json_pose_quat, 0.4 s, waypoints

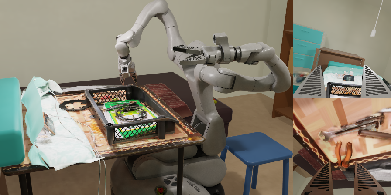R 264 -379 57, -27 -46 -85, 92 -37 -9, 71. L 264 329 388, 98 -18 1, -18 -95 24, 119. Camera 879 1625 720, -32 -88 -34, -94 34 0
{"right": {"position": [0.264, -0.379, 0.057], "rotation": [0.116, 0.791, 0.547, -0.250], "gripper": 0.071}, "left": {"position": [0.264, 0.329, 0.388], "rotation": [0.152, 0.703, 0.021, 0.695], "gripper": 0.119}}

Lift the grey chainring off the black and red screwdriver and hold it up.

{"right": {"gripper": 0.073}, "left": {"position": [0.270, 0.321, 0.374], "rotation": [0.280, 0.640, -0.020, 0.715]}}
